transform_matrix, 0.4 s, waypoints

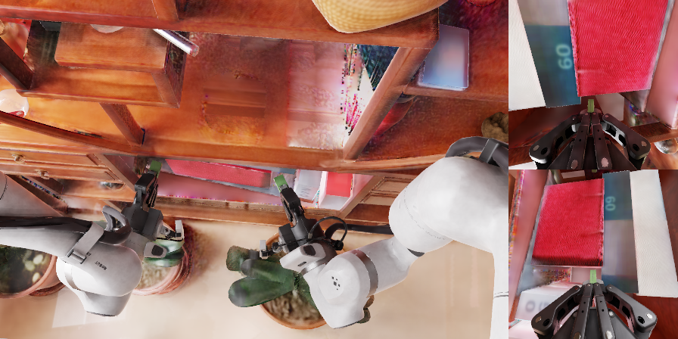R 448 -51 173, 87 47 -12, 10 6 99, 0. L 458 241 169, 98 -17 -13, -13 2 -99, 0. Camera 164 -16 1291, 27 2 -96, 9 -100 0
right matrix: -0.475 0.102 0.874 0.448 0.880 0.062 0.471 -0.051 -0.006 0.993 -0.119 0.173; gripper: 0.000
left matrix: -0.169 -0.127 0.977 0.458 -0.986 0.023 -0.167 0.241 -0.001 -0.992 -0.129 0.169; gripper: 0.000

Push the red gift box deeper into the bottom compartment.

right matrix: -0.473 0.103 0.875 0.449 0.881 0.059 0.469 -0.049 -0.003 0.993 -0.119 0.172
left matrix: -0.169 -0.125 0.978 0.459 -0.986 0.023 -0.168 0.243 -0.001 -0.992 -0.127 0.169
